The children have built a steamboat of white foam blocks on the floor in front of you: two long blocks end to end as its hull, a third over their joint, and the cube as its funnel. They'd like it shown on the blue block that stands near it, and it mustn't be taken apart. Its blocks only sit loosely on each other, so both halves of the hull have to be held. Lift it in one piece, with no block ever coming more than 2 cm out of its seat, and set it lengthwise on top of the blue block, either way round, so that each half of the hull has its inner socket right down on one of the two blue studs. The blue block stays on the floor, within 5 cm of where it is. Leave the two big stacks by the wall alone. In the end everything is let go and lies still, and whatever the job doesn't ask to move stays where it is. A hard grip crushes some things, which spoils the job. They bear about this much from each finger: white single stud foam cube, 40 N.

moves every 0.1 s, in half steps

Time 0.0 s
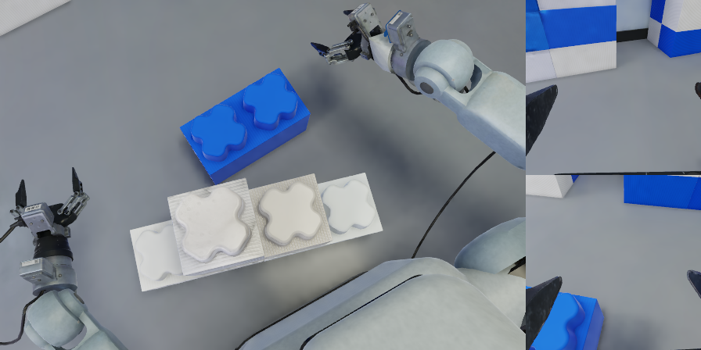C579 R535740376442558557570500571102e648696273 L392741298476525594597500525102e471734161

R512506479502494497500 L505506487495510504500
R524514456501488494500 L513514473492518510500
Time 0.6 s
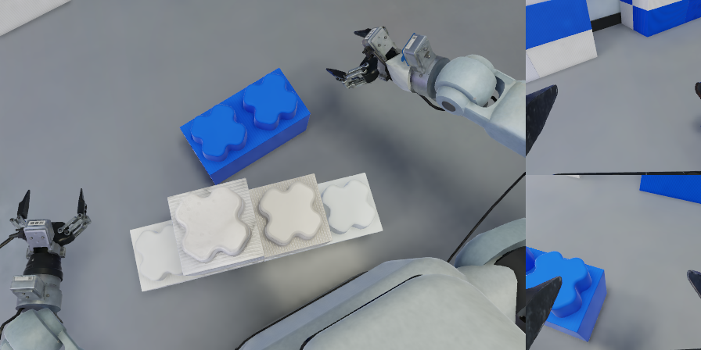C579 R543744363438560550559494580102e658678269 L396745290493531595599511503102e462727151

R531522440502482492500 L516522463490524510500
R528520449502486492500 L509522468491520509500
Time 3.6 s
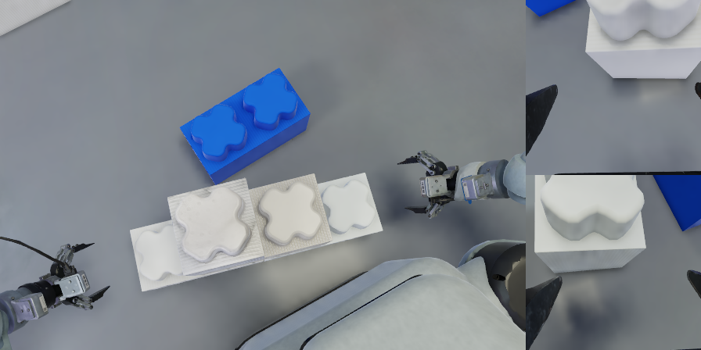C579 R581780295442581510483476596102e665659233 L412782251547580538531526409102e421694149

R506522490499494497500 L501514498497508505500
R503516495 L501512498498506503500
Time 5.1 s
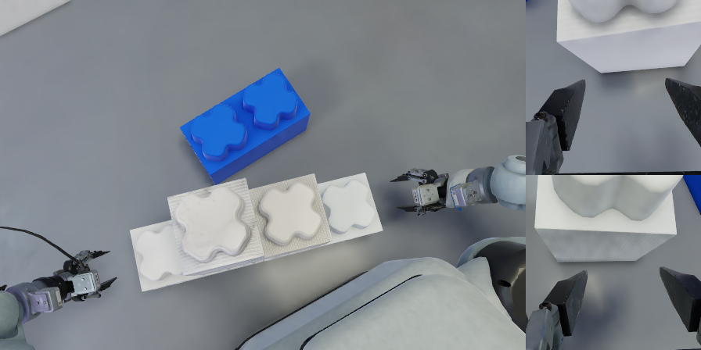C579 R582795293443582507477476594062e665665243 L414795251547582532523524406062e421699155

R497558496 L511556501
R494558494 L511556504
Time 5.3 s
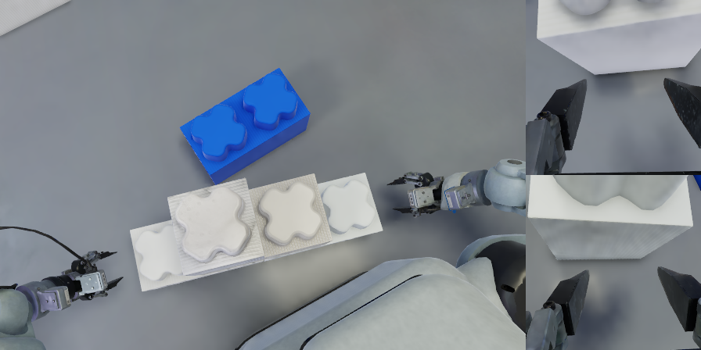C579 R581801292444582507477476594060e664669246 L415801251547582532523524406061e423703157

R489566496 L511562504e509526521
R490556497 L517554503e508520518
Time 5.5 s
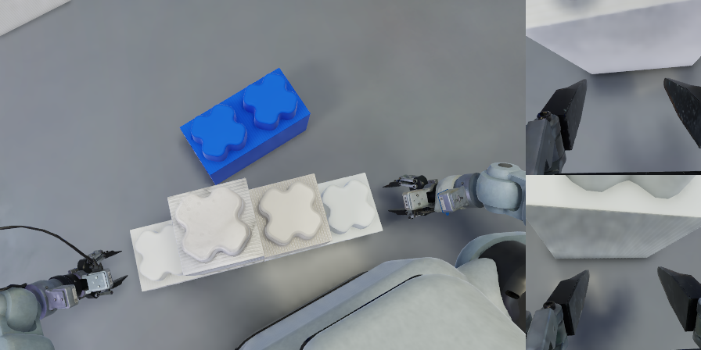C579 R580807292444582507476476594060e663675247 L416807252547582532523524406061e424705159

R478552495500500500500 L524552502
R467552493 L532552509
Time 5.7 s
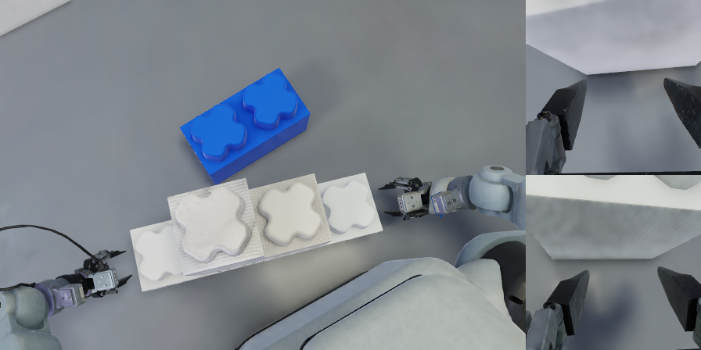C579 R578812291444582507476476594060e662680247 L419812252547582532523524406061e425708160

R467546493 L536546506
R467528493 L533526507
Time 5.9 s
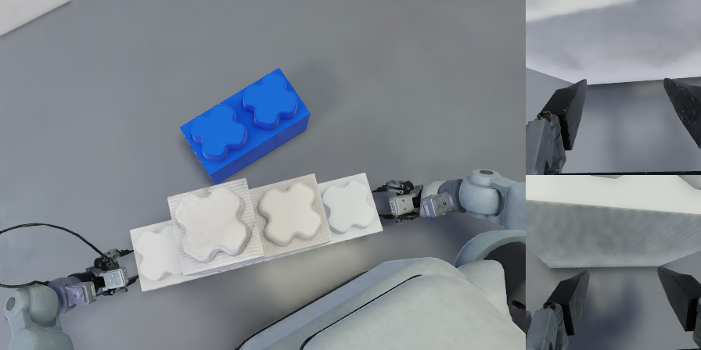C579 R574816291444582507476476594060e660685246 L422816253547582532523524406061e427710161

R467514493 L533514507
R476506494 L527506506
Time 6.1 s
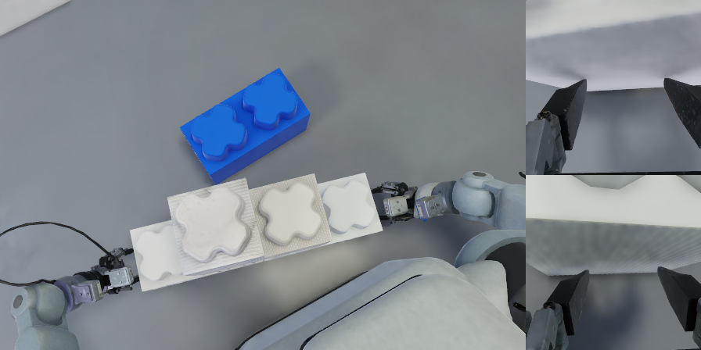C579 R572817290444583507476476594060e659687245 L425817254546582532523524406061e427711161

R476494494499498502500 L523500504502502497500e495494502
R477488492500496504500 L525496505e492492502
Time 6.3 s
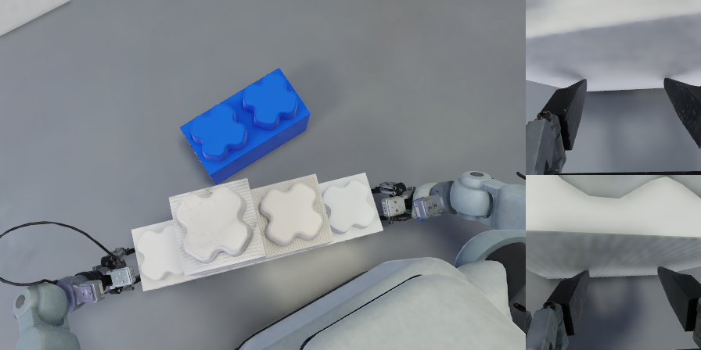C579 R571818290445583507476476594060e659688245 L425817254547582532523524406061e427710161

R471484491499496506500 L528496507500504496500
R469484490498496508500 L532496509503504495500
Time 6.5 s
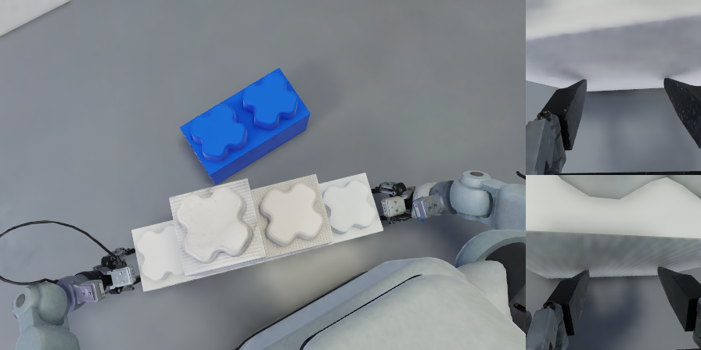C579 R571818290445583506475476594060e659688246 L425817254547583532523523406061e426710161

R465480489500498509500 L535496511504504493500
R459478487499498511500 L541494513504504493500
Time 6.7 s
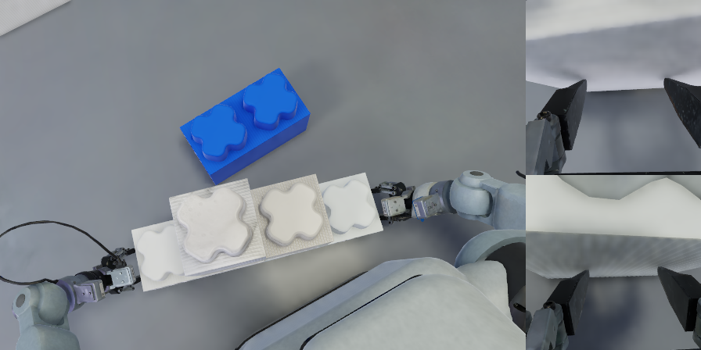C579 R571818290445583506475476594060e659688246 L425817254547583532523523406061e426710161

R456476485499496511500 L545492514505504491500
R451474484498496512500 L549492516505506491500
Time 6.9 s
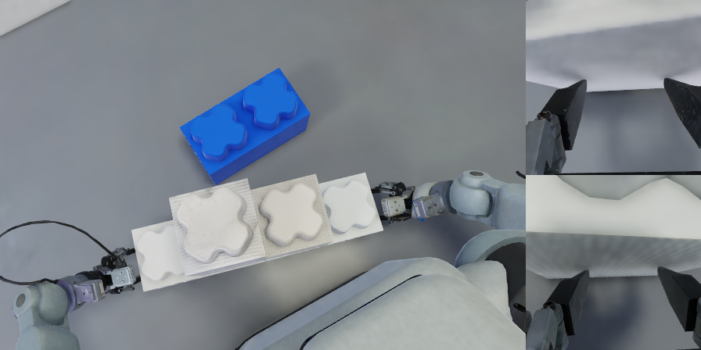C579 R571818290445583506475476594060e659688246 L425817254547583532523523406061e426710161

R451474484498496512500 L549492516505506491500
R451474484498498512500 L549492516505504491500e499500502
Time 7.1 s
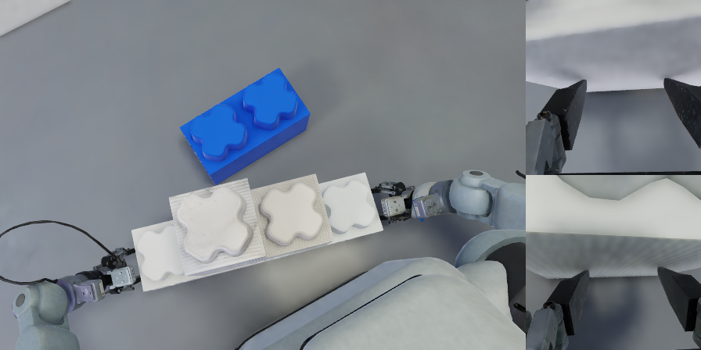C579 R571818290445583506475477594060e659688246 L425817254547583532523523405061e426709161

R452474483499498513500 L549492516505504491500e499500502
R452474483499496513500 L549492516505506491500
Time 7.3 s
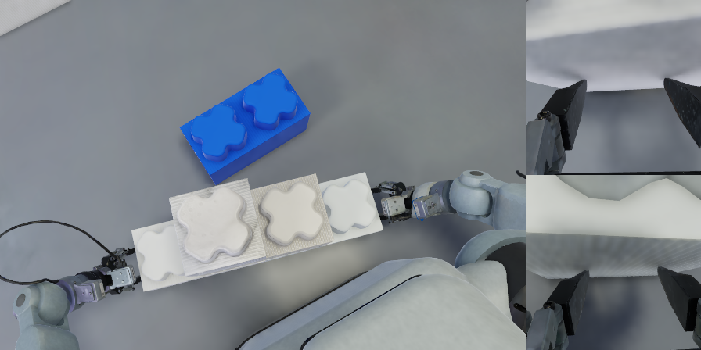C579 R571818290445583507475476594060e659688246 L426817254547583532524523406061e426709161

R452474483498496512500 L549492516507506492500
R451474482498496512500 L547494515507506492500
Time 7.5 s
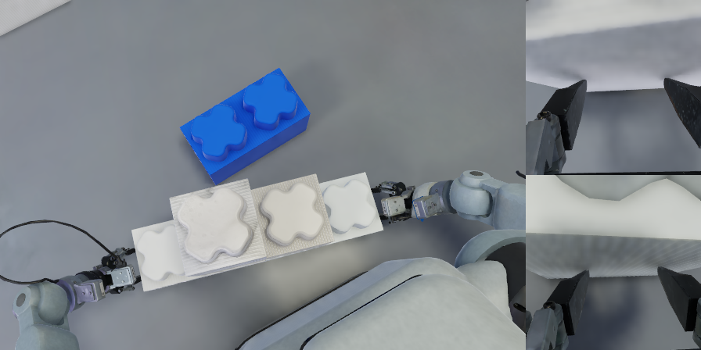C579 R571818290445583507475476594060e659688246 L426817254547583532524523406061e426709161

R451474482498496512500 L547494515505506491500
R452474483498496512500 L547492515505506491500
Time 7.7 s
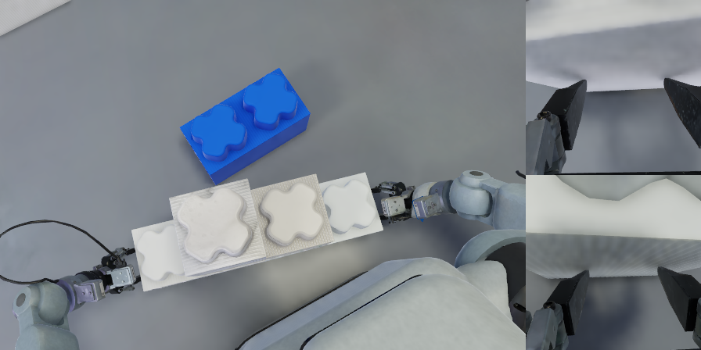C579 R571818290445583506475476594060e659688246 L425817254546583532523523406061e426709161

R452474483498496512500 L549494516505506491500
R452474483498496512500 L549494516505506491500
R453458485498498512500 L547478515505504491500
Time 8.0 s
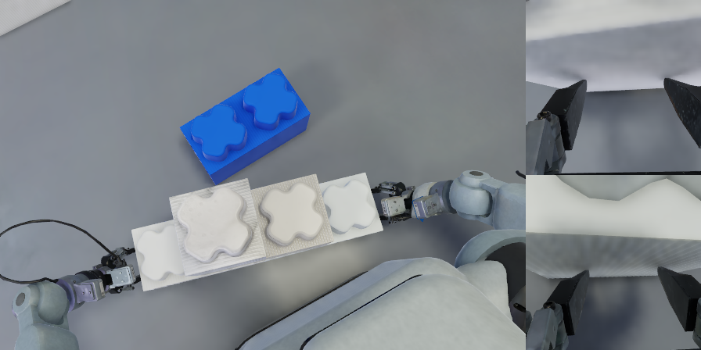C579 R571817290445583506475477594060e659687246 L425817254547583531523523405061e425708161

R453444485498500512500 L547464515505502491500
R454416488499498513500 L546434516507504492500
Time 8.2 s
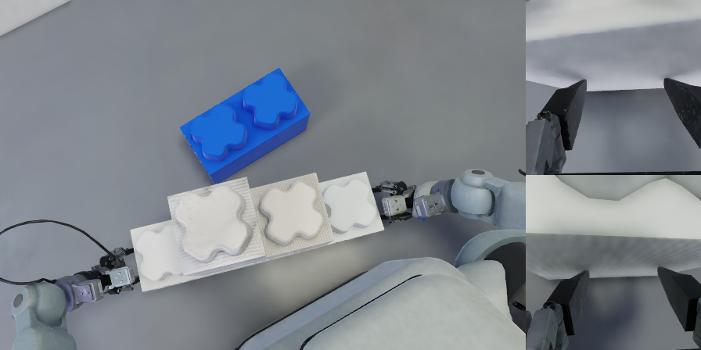C579 R571813290445583506476477594060e660684247 L425813253546583532524522406061e424706159

R456396489500498512500 L545414518507504492500
R456380494500496512500 L545398523507506492500
